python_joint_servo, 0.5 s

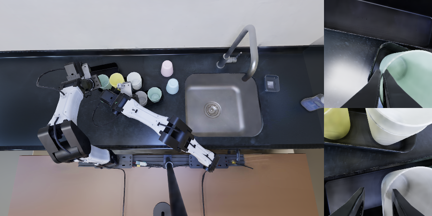R joints 59 134 119 -62 25 48, 324 150 78, 44 -6 -90, 12 -99 12, 32. L joints 16 100 71 -33 5 -5, 412 350 96, 44 5 -89, 33 -94 11, 5. Camera 89 -20 875, 23 1 -97, 0 -100 -2
right.servo_j([1.032, 2.340, 2.074, -1.086, 0.436, 0.831])
right.gripper.move(0.032)
left.servo_j([0.280, 1.753, 1.243, -0.578, 0.082, -0.095])
left.gripper.move(0.005)

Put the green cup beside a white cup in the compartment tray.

right.servo_j([1.022, 2.318, 2.036, -1.062, 0.422, 0.806])
right.gripper.move(0.033)
left.servo_j([0.281, 1.795, 1.243, -0.570, 0.077, -0.092])
left.gripper.move(0.000)
